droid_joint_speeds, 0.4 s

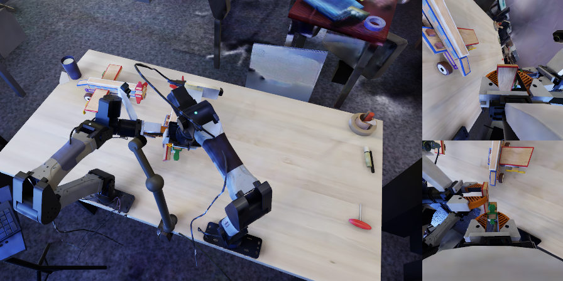R joints 50 81 94 -81 -9 33, 168 4 256, 11 38 -92, 35 -88 -32, 30. L joints -4 47 35 -24 58 -34, 216 71 224, 35 -88 -31, -27 -41 87, 63. Camera -246 -248 1037, 51 17 -85, 32 -95 0

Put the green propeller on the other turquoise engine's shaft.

[0.01, 0.04, 0.01, -0.01, 0.01, 0.00, 1.00, 0.01, 0.00, 0.00, -0.02, 0.00, 0.01, 0.77]
